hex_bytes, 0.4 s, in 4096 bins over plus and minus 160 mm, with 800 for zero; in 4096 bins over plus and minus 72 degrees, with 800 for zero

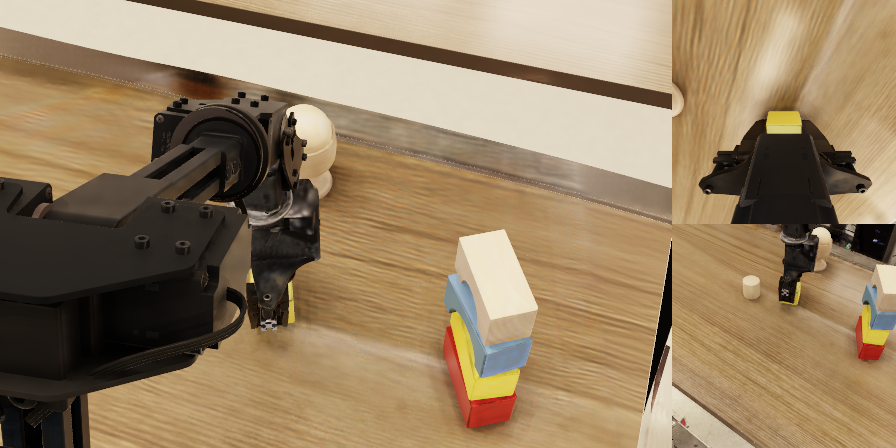R -47 566 386, 1 100 -3, 8 -3 -100, 30. Camera 589, 0 79 62, 100 0 0

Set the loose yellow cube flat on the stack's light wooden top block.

8C29305F37D48025C187B
